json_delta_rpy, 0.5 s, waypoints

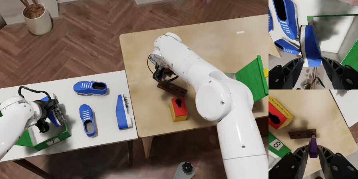R 616 -152 111, 22 -12 -97, 65 76 5, 20. L 512 352 124, 48 -7 -88, -30 93 -24, 50. Camera 41 62 1051, 48 -6 -88, -13 -99 0

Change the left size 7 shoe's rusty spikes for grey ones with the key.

{"right": {"position": {"x": -0.1, "y": 0.2, "z": -0.2}, "grip": 0.00}, "left": {"position": {"x": 2.1, "y": 18.0, "z": -1.1}, "rotation": {"roll": 2.5, "pitch": 1.0, "yaw": -0.3}, "grip": 0.11}}
